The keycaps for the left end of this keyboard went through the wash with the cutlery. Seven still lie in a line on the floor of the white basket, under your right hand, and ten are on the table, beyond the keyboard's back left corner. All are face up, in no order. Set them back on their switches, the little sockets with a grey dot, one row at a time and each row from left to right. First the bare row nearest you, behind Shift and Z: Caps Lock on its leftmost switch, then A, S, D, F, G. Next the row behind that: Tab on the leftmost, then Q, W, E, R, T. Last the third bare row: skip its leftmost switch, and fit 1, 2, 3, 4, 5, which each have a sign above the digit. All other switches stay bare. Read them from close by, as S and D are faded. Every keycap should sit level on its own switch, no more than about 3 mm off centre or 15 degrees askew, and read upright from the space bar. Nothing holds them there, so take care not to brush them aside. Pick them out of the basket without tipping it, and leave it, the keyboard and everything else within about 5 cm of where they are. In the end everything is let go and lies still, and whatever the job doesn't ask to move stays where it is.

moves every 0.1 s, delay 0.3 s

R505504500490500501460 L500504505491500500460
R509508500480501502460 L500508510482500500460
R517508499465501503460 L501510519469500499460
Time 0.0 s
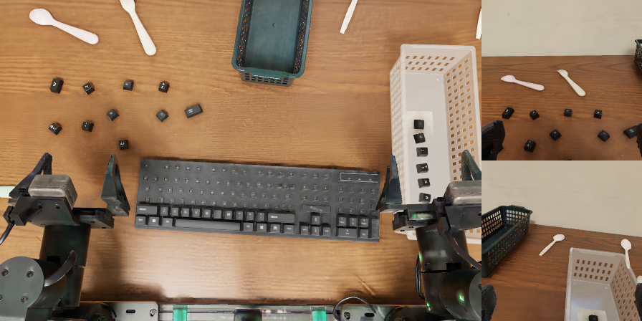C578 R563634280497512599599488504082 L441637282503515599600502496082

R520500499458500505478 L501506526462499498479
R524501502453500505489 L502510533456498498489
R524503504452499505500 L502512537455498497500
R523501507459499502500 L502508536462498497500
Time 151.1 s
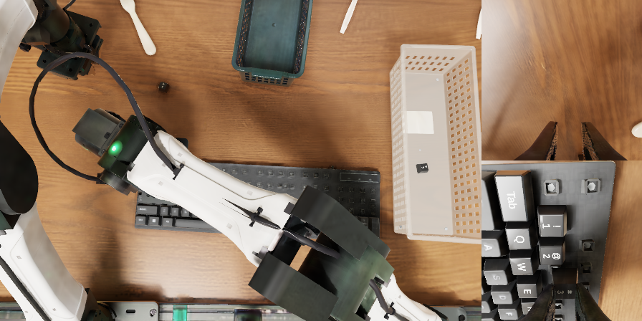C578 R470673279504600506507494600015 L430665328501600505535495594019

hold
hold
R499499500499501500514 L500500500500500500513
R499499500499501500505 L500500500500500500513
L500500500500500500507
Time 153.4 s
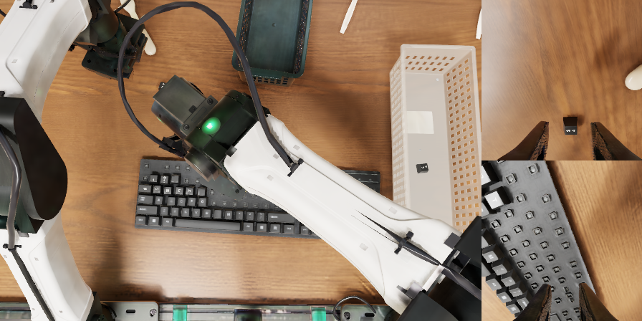C578 R505656281504600505550494586020 L453667328501600503538496592031

R589485501500534504500 L506516491498498501500
R589487499500533503500 L505511493
R588490499500532503500 L505507495
R588493499500531503500 L505506495
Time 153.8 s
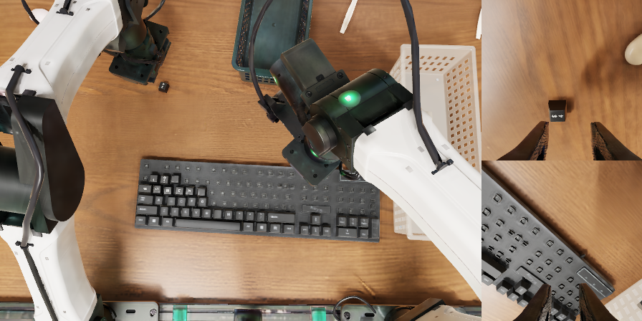C578 R535650285503600505580495559020 L457671328502600504535495594031

R586504498500526503500 L505506495
R583513497500521503500 L505506495
R556537495499513503500 L504504496
R531559495498507503500 L502502498
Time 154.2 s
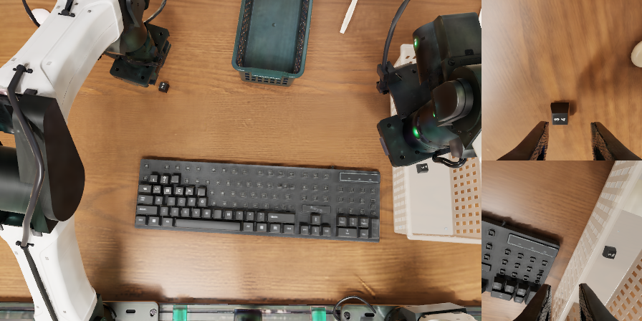C578 R567647286503600504597496522020 L457672327502600504535495594031

R508565489496501503500
R500558487496500503500
R499539489497500503500
R499528490497500502500
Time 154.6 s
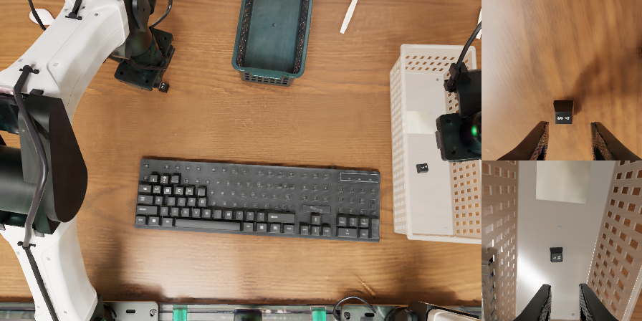C578 R582662287503600505600496508020 L458673326501600503535497594031

R499516491
R500510491
R500506492
R500506493
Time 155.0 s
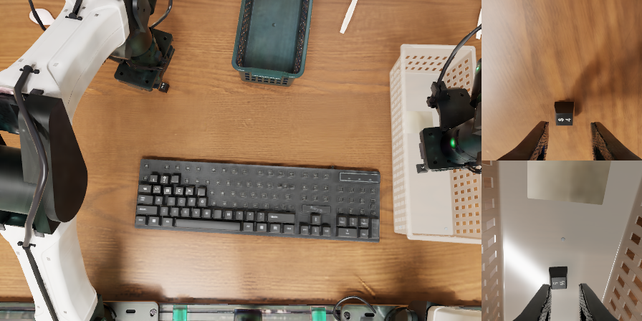C578 R582671287502600504600497508020 L458673326501600503535497594031

R500506493
R500506493
R500504493
R500502496
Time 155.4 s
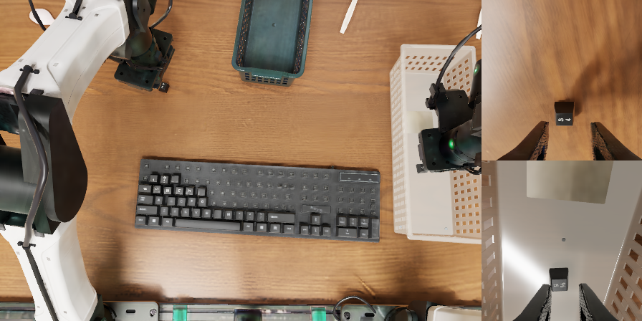C578 R582672286502600503600497508020 L458673326501600503535497594031

hold
hold
hold
hold
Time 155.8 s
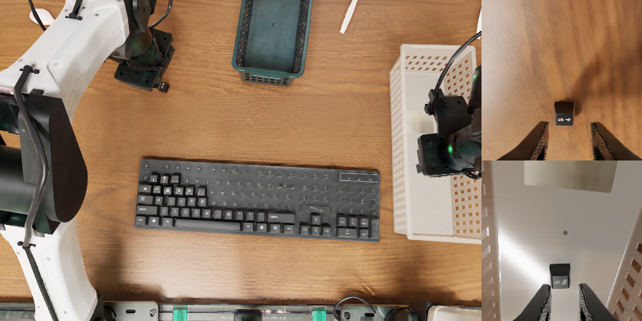C578 R582673284501600502600498508020 L458673326501600503535497594031

L501502499
L502505498499501500500
L504508495497501501500
L505511495496501501500
L504513494496501501500
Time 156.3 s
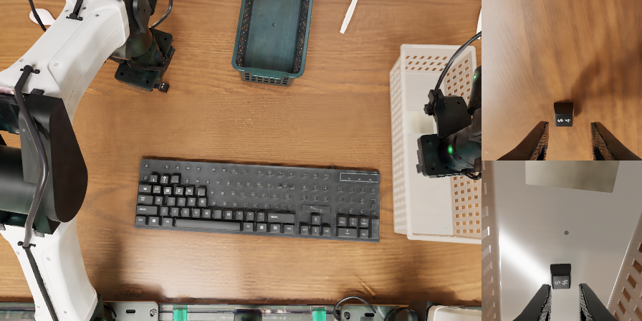C578 R582673284501600502600499508020 L458674326501600503535497594031

L502514495496501501500
L500510496497500501500
L499508497
L499507497
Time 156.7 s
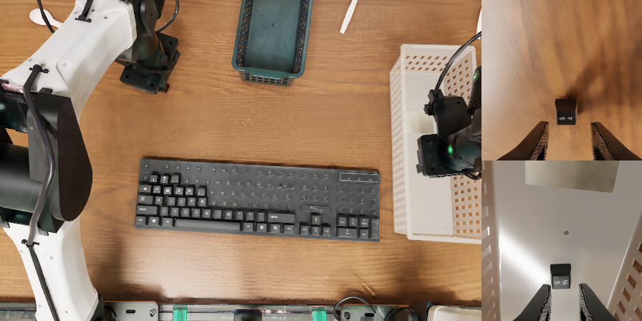C578 R582673284501600502600499508020 L460676325500600502536498593031

L499507497
L499507497
L499506498
L499503499
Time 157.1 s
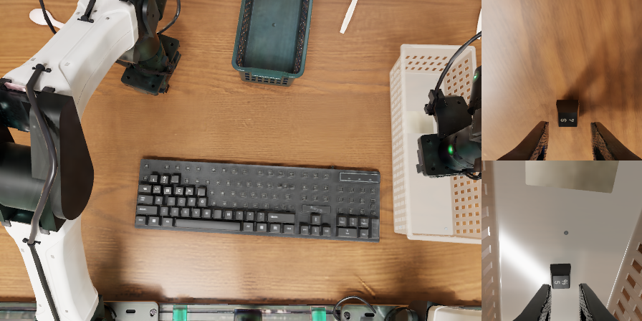C578 R582673284501600503600499508020 L460676325500600501537499593031

hold
hold
hold
L500499500500500500478
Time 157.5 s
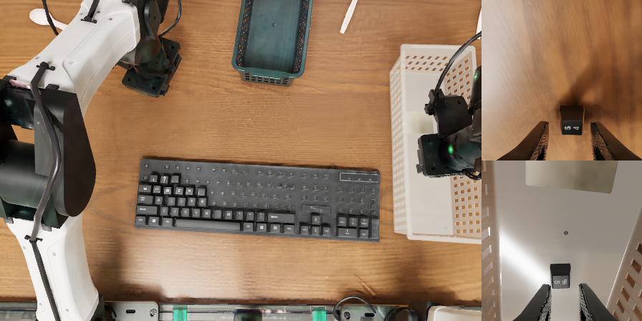C578 R582673284501600503600499508020 L460678324499600500537501593031

L500499500500500500478
L500499501500500500490
hold
hold
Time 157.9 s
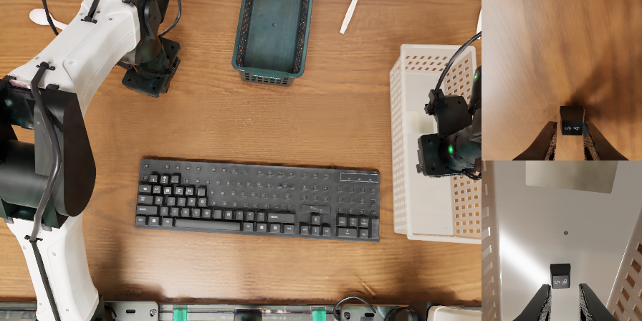C578 R582673284501600503600499508020 L460678324499600500536501593014

hold
L501489504503500499505
L501480507506500498500
L503472502506511499500
L504465496506522499500
L509461485506542500500
L512464473506558501500
L515472464505570502500
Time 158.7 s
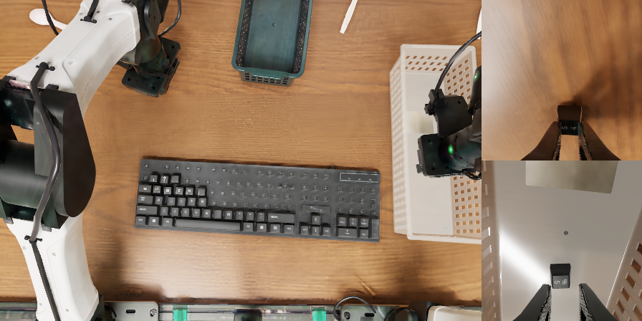C578 R582673284501600503600499508020 L460676324500600501542499591014

L515478462505575502500
L514481464505578503500
L513482463505579503500
L514483463506580503500
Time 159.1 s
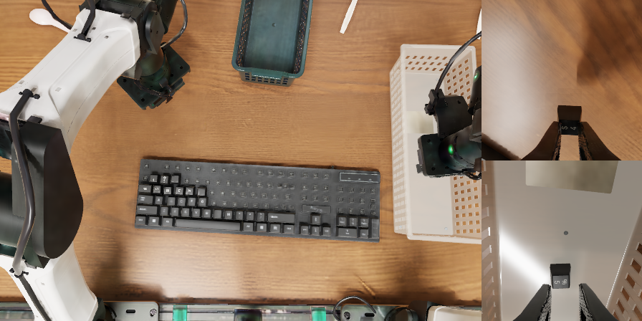C578 R582673284501600503600499508020 L464669313500600502585499552014

L514484464506580503500
L513486464506580504500
L512489463506580504500
L510494465505579505500
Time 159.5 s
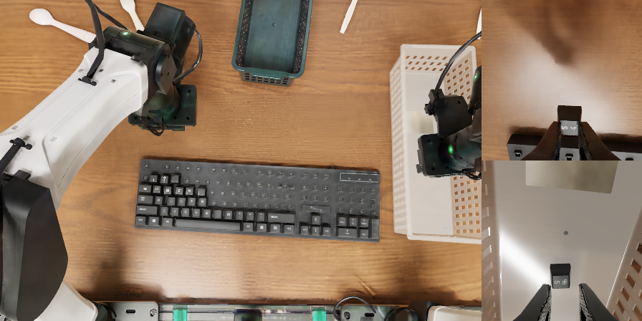C578 R582673284501600503600499508020 L469667300500600503598500478014

L508497468505579505500
L504501475505572504500
L502503479504564504500
L500502487504549502500
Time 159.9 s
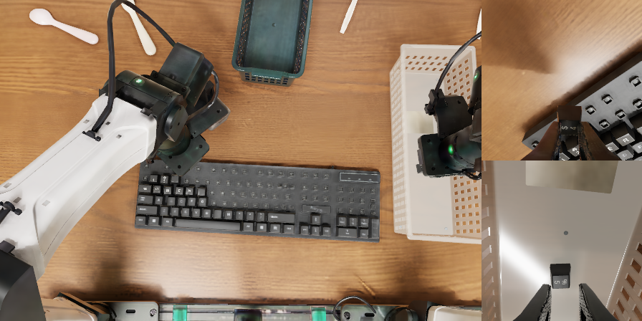C578 R582673284501600503600499508020 L473667287500600505554505416014

L501500491503538501500
L501497496503524500500
L502494498503515499500
L503493499503509498500
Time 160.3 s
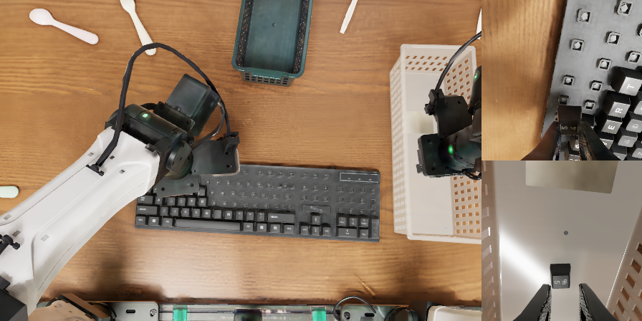C578 R582673284501600503600499508020 L472670281499600506502506400014

L503493500503505497500
L503494499503504497500
L503494499503503497500
L502495499502502498500
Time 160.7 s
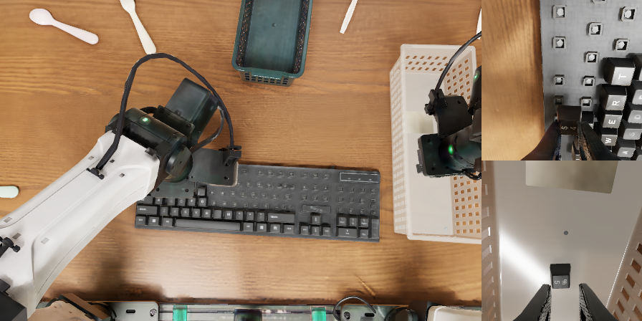C578 R582673284501600503600499508020 L472670281498600506494506400014

L502497500
hold
hold
hold
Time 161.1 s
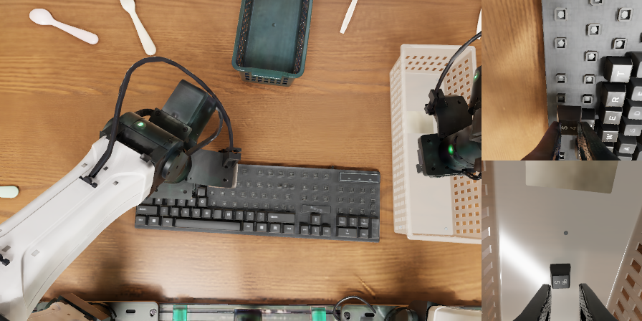C578 R582673284501600503600499508020 L472668281500600509492509401014

R500503499499500501511 L501503497
R500506498498500501511 L500505495
R499510496496499501506 L500509492499501499500
R498515495494499502500 L499510492
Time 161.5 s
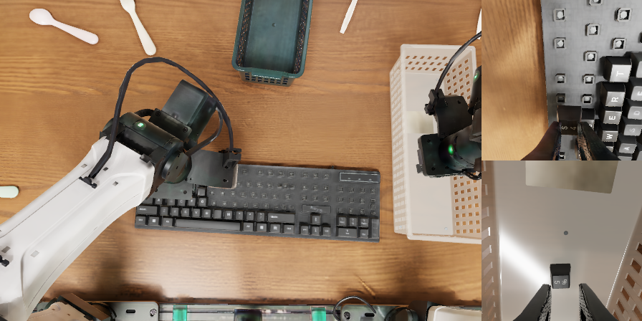C578 R582673284501600503600499508025 L473668281500600510492510401014

R498517494493499502500 L500509492
R498516494493499502500 L501507493
R499511496496499502500 L502504496
R499508498497499501500 L501501498
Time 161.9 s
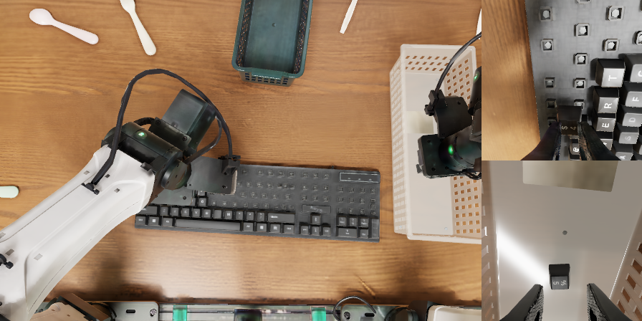C578 R582675283500600499600500508030 L472672278500600509491509401014

R499507498497499501500
R498507498497499501500
R498507498497499501500
R498507498497499501500
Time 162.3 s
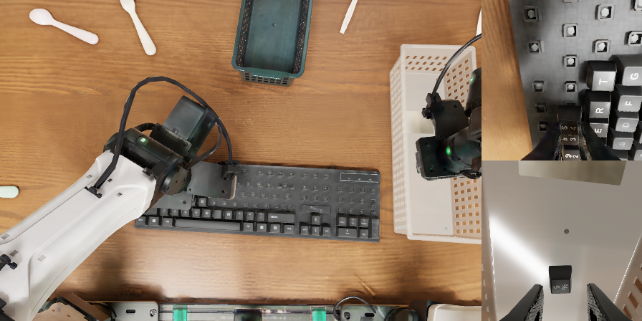C578 R582676283500600499600500508030 L472673278500600509490509401014

R498505499
R499502500
hold
hold
hold
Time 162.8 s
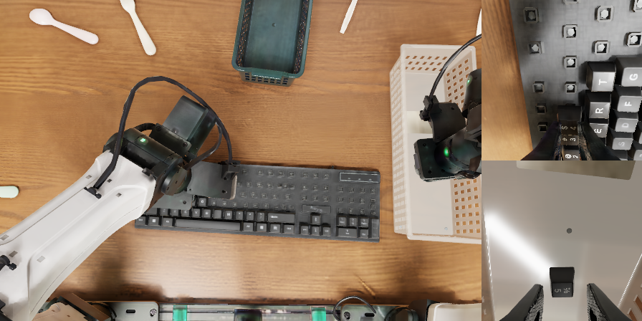C578 R582678282499600496600501508030 L472673278501600509490509401014

R499499502
R500499502
R500499502
R500499502
R500499502
R500499502
R500499502
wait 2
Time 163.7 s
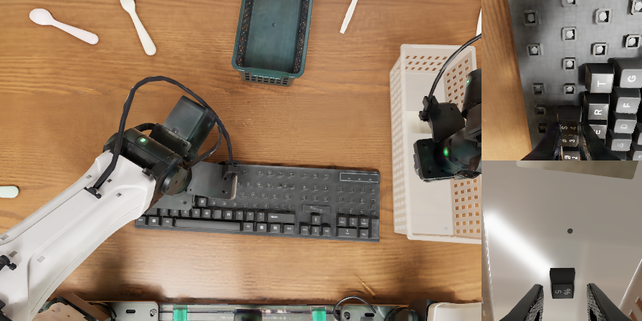C578 R582678282499600496600501509030 L472673278501600509490509401014

hold
hold
R500500500500501500479 L500500500500500500514
R500500500500501500479 L500500500500500500505
R500500500500500500489
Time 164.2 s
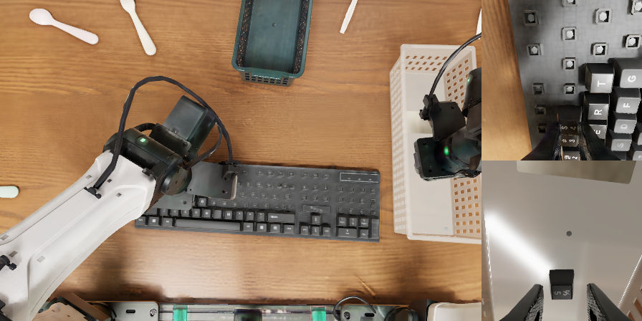C578 R582678283499600496600501509030 L472673278501600509490509401014

R500500500500500500495 L500500500500500500495
R500500500500500500495
R500500500500500500495
R500500500500500500504
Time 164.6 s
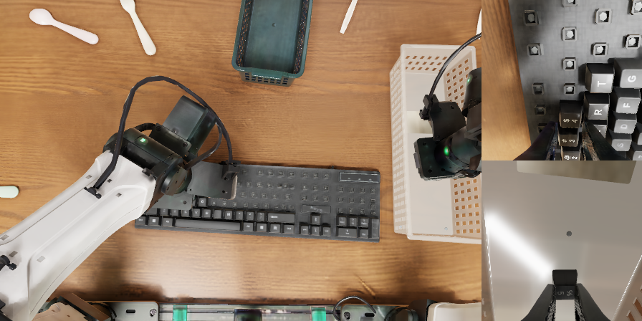C578 R582678283499600496600501509014 L472673278501600509490509401019

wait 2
R501490504504500499500 L502491503504500498500
R502481508508500498500 L504481506508500496500
R502462508508500498500 L488472505506489495500
R502445507507500499500 L470470501503479496500
R495430508506496499500 L442480497499461494500
R487423509506491499500 L425488497499448492500
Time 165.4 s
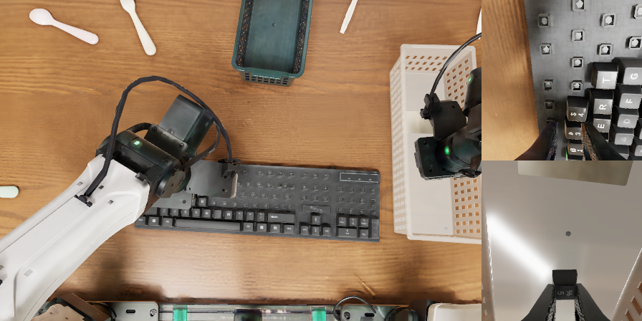C578 R582674283500600498600500509014 L473667279505599515492516402019

R463439507507483498500 L414497493497439491500
R440458508507476498500 L414501490496436490500
R424481501504472498500 L421502491497436489500
R422493499503473498500 L428501491498436489500
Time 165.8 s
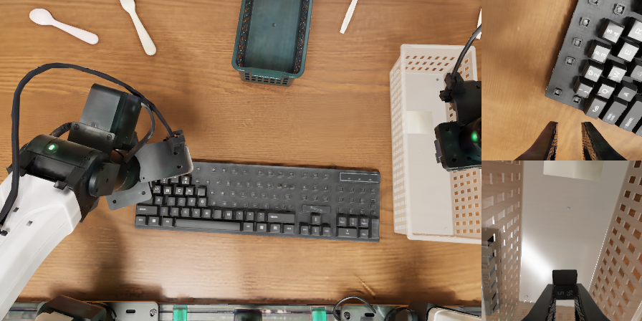C578 R578652285500600501599500515014 L448661279503599517544514411019

R423501498503475498500 L442501492499443489500
R425506499503476497500 L451501496499449490500
R425511502503476497500 L466499501500463492500
R426515502502476497500 L476498504500473495500
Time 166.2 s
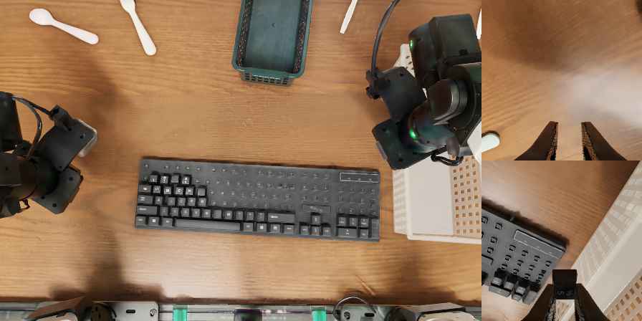C578 R550649285499600502587499550014 L422661276501599516592506461019

R426516502503476497500 L488498504500484497500
R426515502503475497500 L493499504500491498500
R425515502503475497500 L496500503500496498500
R425515503504474497500 L496500503
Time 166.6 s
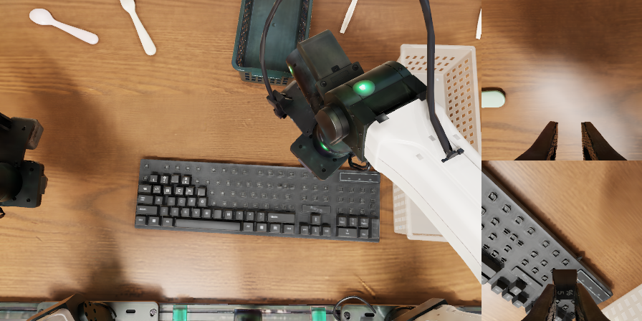C578 R523654286499600503568498574014 L413661276501599517600500494019

R429516502504472497500 L497500504
R435517499505471497500 L497500504
R450518495504474497500 L497500503
R462519491504476497500 L498499501
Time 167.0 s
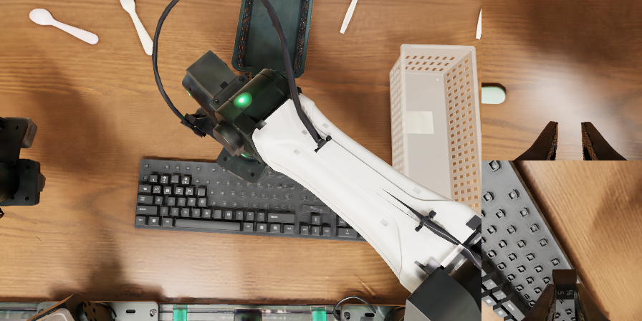C578 R496660286500600504544497590014 L413661276502599517600499497019

R477515491504482497500
R487512493504486498500
R495506497503492498500
R500504499502495498500
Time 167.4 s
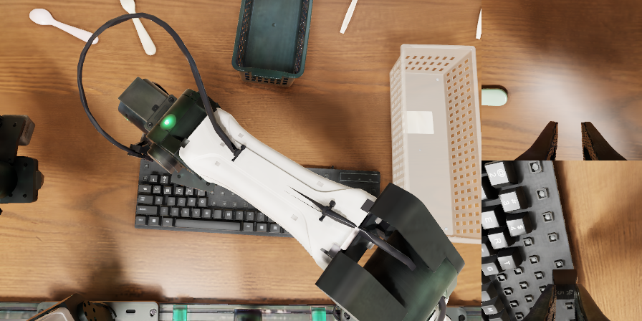C578 R482667283500600505520495598014 L412661276502599516600499497019

R503505499501497497500
R503505499501497497500
R503505499501498497500
R503504499501498497500
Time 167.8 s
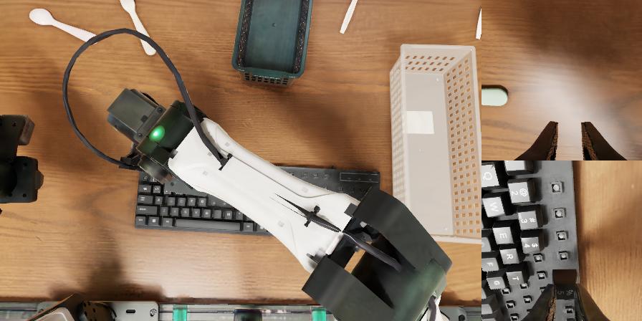C578 R480667283499600507515494599014 L412661276502599517600499497019

R502503498
R502502498
R502502498
R502502499
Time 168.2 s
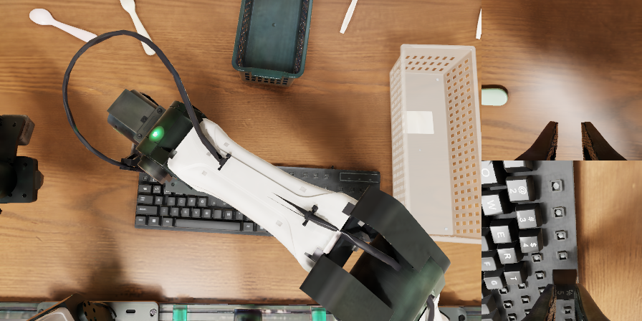C578 R480668283500600507513493599014 L412661276502599516600499497019

R502502499
R502502499
R501502499
hold
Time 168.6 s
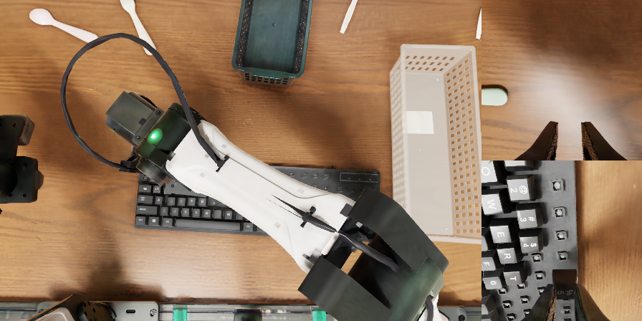C578 R480669283501600508512492599014 L412661276502599516600499497019

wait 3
R501503497499499499500
R501506495499498498500
R500511492498496497500
R498514490498496497500
R497512490498497498500
R497509490
R496504493
R495501495
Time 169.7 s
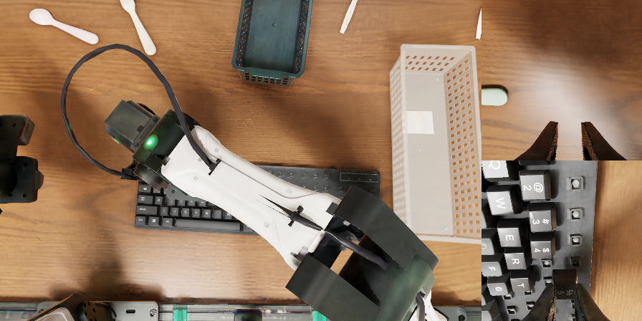C578 R480672280504600505509494599014 L412661276502599516600499497019

R495500498
R496500500
R497500501
R497500501
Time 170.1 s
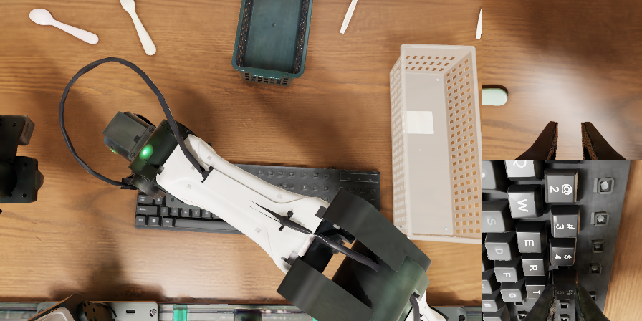C578 R479673277505600505506495600014 L412661276502599516600499498019

R497499501
R497499501
R498499501
hold
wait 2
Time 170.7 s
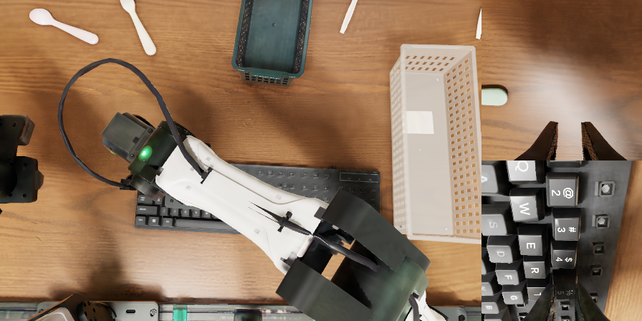C578 R479673278505600505507495600014 L412661276502599516600499497019

R502491507502501501500
R506482513503503503500
R507482514502504503500
R508481513502504502500
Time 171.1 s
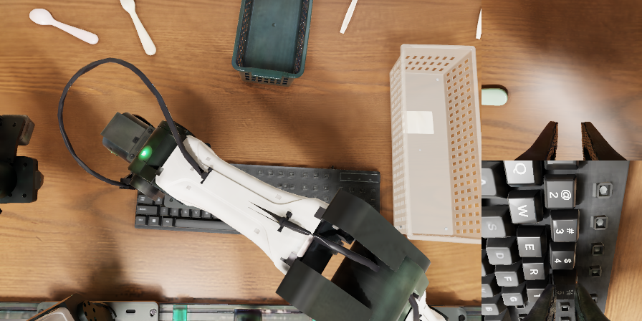C578 R479673278505600505508495600014 L412661276502599516600499497019

R507481512502504502500
R503481510502503503500
R499484509502502504500
R497487508502501504500
R496491505502500503500
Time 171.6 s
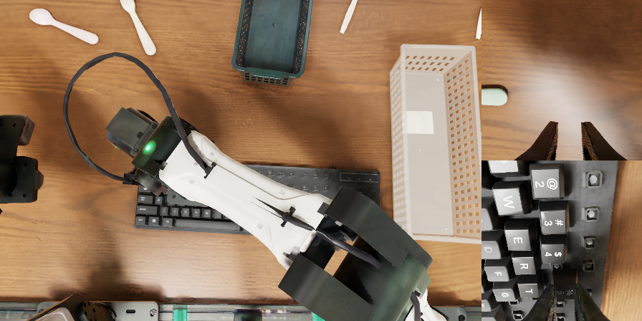C578 R481673279505600504510495599014 L412661276502599516600499497019

R495496502501499501500
R494497499
R493499498501498501500
R493499497
R493499497
R496499499
R497499500
R497499501
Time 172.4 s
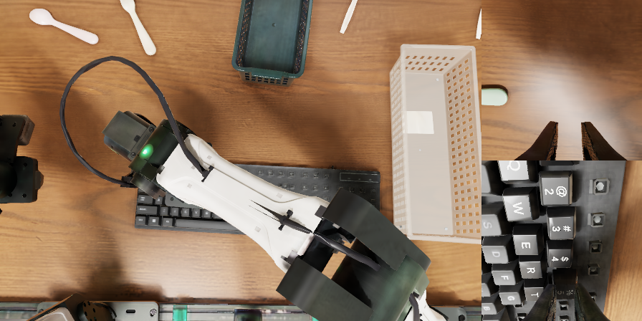C578 R479674277505600505508495600014 L412661276502599516600499497019

R498499501
R498499501
R498498501
R498499501
R498498501
R498498501
R498498501
R498498501
R498498501
R498498501
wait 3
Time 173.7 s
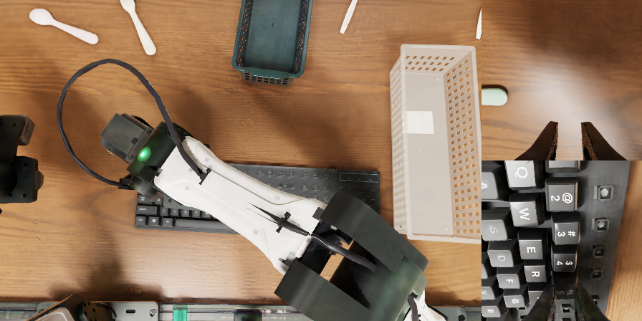C578 R478673277504600505508494599014 L412661276502599516600499497018

hold
R501500500500499499514
R501500500500499499505
hold
hold
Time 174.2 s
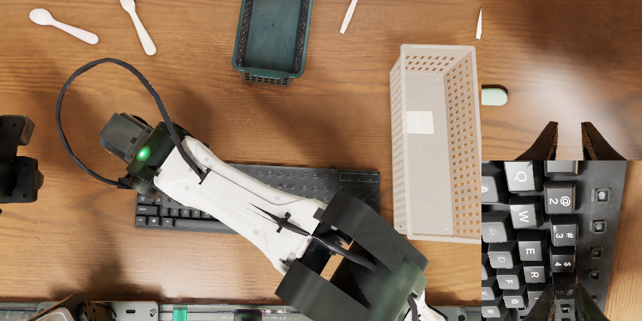C578 R478673278504600505508494599018 L412661276502599516600499497018

hold
hold
hold
hold
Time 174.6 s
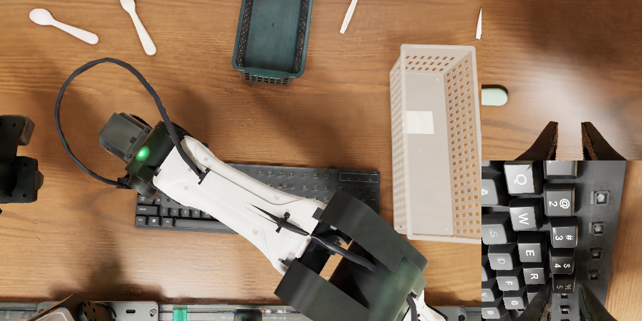C578 R478673278504600506508494600019 L412661276502599516600499497018

hold
R498491502501500503500
R496481503503500505500
R495468499501500509500
R495455496499500513500
R494449491497500518500
R494451487494500521500
R499466484492499517500
R501479487492500513500
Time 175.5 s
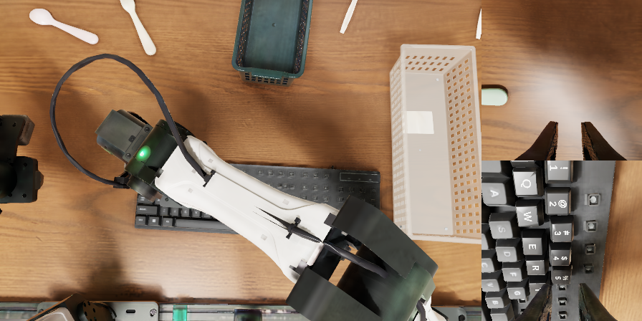C578 R476665277496600507507493600019 L412661276502599516600499497018

R504488492494501509500
R504491495496501506500
R505490497498501505500
R505490499498501504500
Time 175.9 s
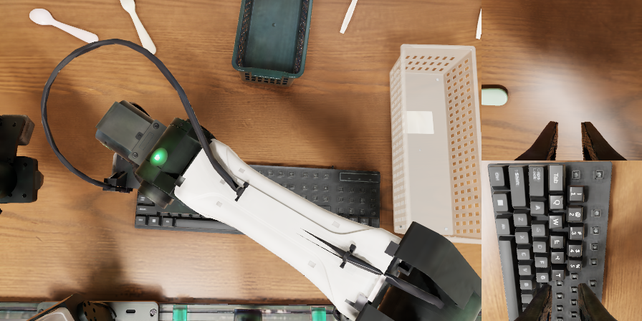C578 R474659274484599501506500600019 L412661276502599516600499497018

R505490500499502504500
R505490500499502504500
R504492500499501503500
R502495500
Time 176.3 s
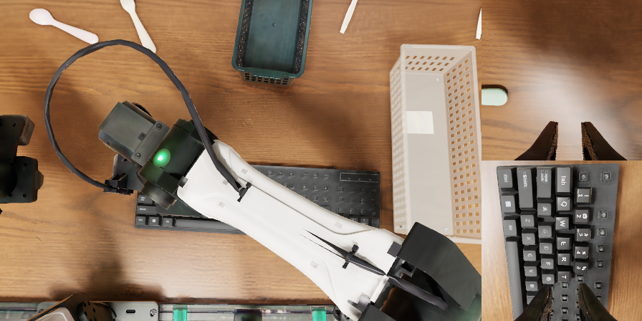C578 R474658273483599500506501600019 L412661276502599516600499497018

hold
hold
hold
hold
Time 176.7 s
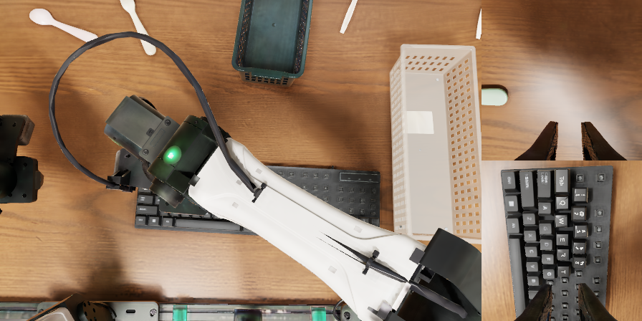C578 R475656273480598500507502600019 L412661276502599516600499497018

hold
hold
hold
hold
